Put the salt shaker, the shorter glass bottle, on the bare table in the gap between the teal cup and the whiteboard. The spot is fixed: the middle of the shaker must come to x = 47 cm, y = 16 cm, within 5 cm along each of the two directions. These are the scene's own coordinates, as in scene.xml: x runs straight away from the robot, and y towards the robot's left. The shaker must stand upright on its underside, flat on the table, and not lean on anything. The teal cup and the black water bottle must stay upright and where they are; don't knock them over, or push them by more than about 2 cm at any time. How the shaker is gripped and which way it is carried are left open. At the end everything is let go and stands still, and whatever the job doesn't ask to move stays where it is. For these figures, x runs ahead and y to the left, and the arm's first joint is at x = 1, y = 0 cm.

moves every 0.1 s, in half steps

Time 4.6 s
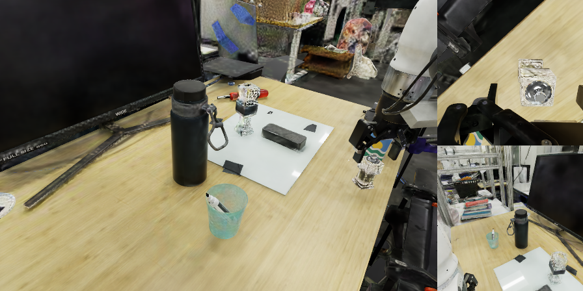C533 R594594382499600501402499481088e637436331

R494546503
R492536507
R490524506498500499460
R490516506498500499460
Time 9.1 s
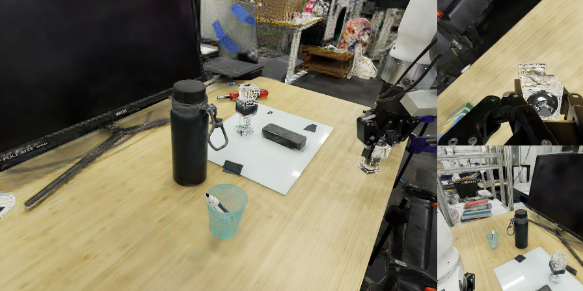C533 R593588383500600499402500481038e642436326

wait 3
R473500490502510501490
R447498480502518501490
R421500469502524501490
R406502460500528500490
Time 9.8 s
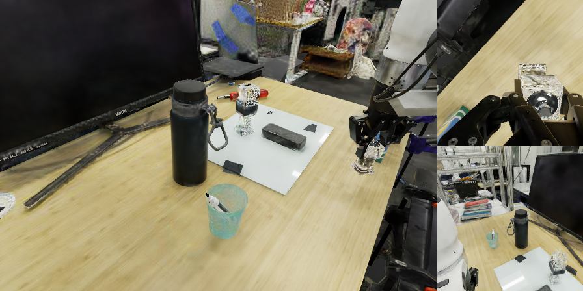C533 R587588381500600501401500489038e640436326

R399504456497530501490
R422504464497524501490
R423506462495524502490
R421506461495528502490
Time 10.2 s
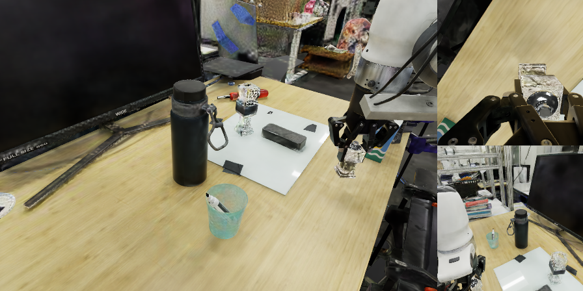C533 R575588377500600502400500502038e635437328

R410506456495532502490
R424504459496526500490
R423506458496526500490
R421508457494528499490
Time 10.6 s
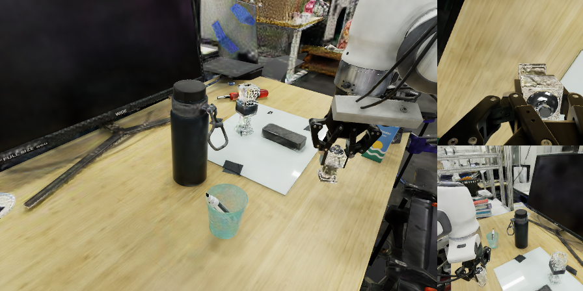C533 R565588373499600502401499514038e630437330

R413508455495530497490
R430506462495522497490
R428508461496524495490
R426510460496526495490
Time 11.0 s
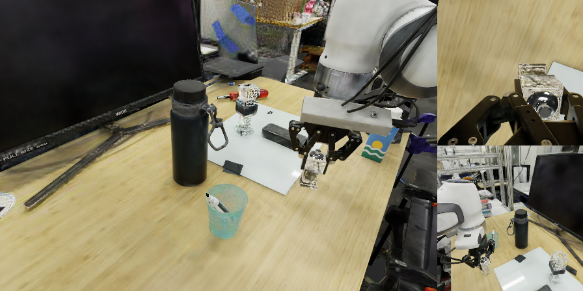C533 R552589368498600502404498529038e624439334

R416512457496528495490
R432510461496522495490
R431516460496522495490
R432520461496522495490
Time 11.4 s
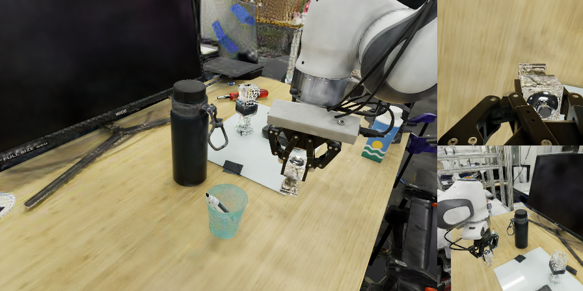C533 R541590364498600501409497541038e618441338

R432522461496522495490
R446518466497516494490
R456524472498510495490
R468526480498504495490
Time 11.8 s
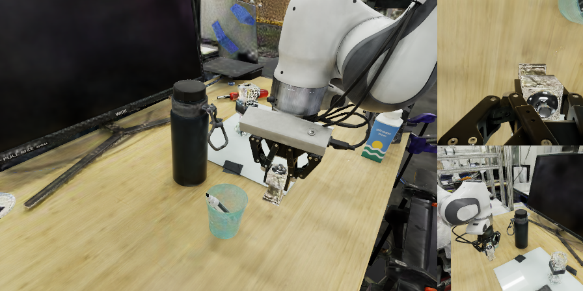C533 R533593360498600501412498548038e612444341

R475526484
R478524486
R482520488
R488514489
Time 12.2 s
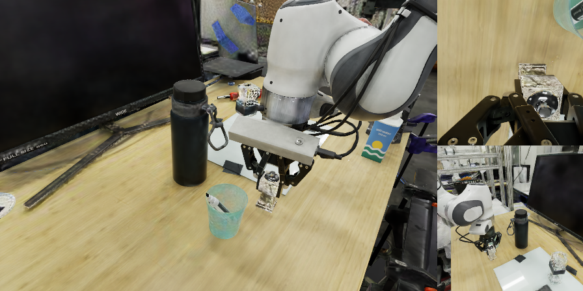C533 R530597359499600500413499548038e607447344

R493514492
R498514492
R498516492
R498518492
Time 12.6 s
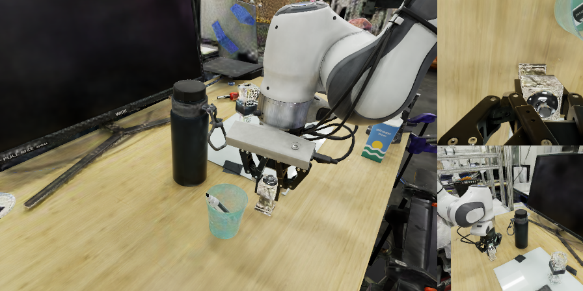C533 R529599359500600500413500549038e606448345

R496514491
R495510493
R495506493
R497504494
R497504494
